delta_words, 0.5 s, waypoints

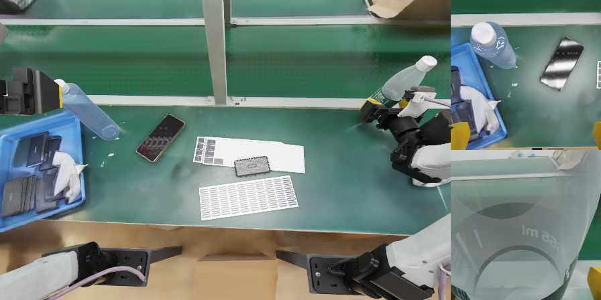R 478 501 380, 2 21 98, 100 3 -3, 94. L -337 260 214, 4 88 47, 100 -2 -4, 94. Camera 579, -2 91 41, 100 2 0

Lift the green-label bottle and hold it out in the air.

R up 7 away 9 tipaway 1 tipright 1 L right 0
